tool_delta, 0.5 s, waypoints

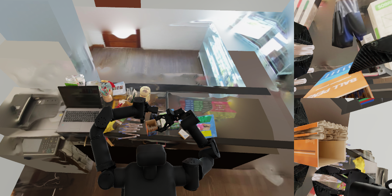R 76 1121 503, -83 52 -20, -22 2 97, 72. L -11 1177 583, 7 100 -3, -15 -2 -99, 21. Camera 1206, 1 82 57, 100 -2 0

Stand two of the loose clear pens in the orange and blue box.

R500500500500500500492 L528516338508539487493
